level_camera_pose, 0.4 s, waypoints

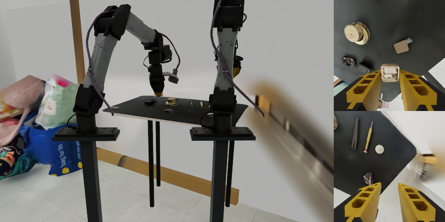R 277 151 1129, 7 97 22, 97 -12 23, 34. L -41 230 1148, 7 99 12, 12 11 -99, 32. Camera 312, 0 27 96, 100 0 0
R569538532507597522597488523034 L490558537507599512512511401032

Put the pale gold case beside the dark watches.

R569538532507597523597488523034 L470559569505598519538516409027
